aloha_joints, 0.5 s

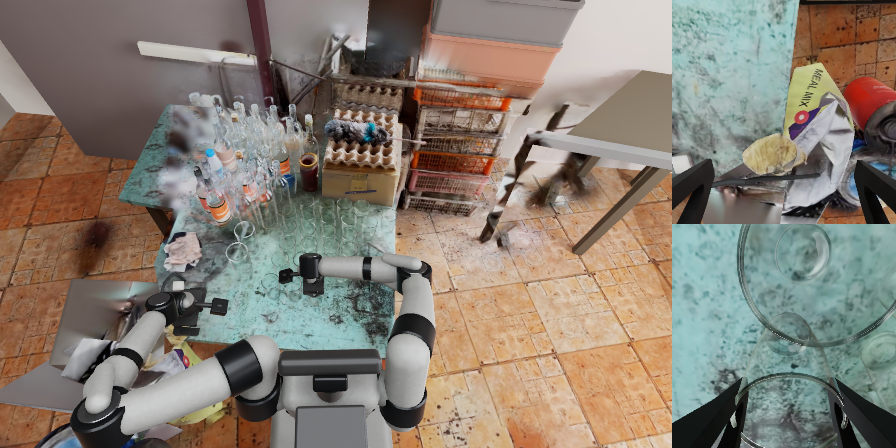R joints -63 12 -78 -99 18 76 -43, 375 45 93, -1 0 -100, 100 -2 -1, 51. L joints -68 114 -80 -129 -3 4 -61, 241 384 197, 1 -1 -100, -100 2 -1, 89. Camera -185 5 1291, 56 -3 -83, -4 -100 1
[-1.194, 1.986, -1.404, -2.246, -0.059, 0.063, -1.063, 0.99, -1.095, 0.202, -1.366, -1.721, 0.307, 1.329, -0.751, 0.57]

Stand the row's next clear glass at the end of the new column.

[-1.194, 1.986, -1.404, -2.246, -0.059, 0.063, -1.063, 0.99, -1.095, 0.202, -1.365, -1.720, 0.307, 1.328, -0.751, 0.83]
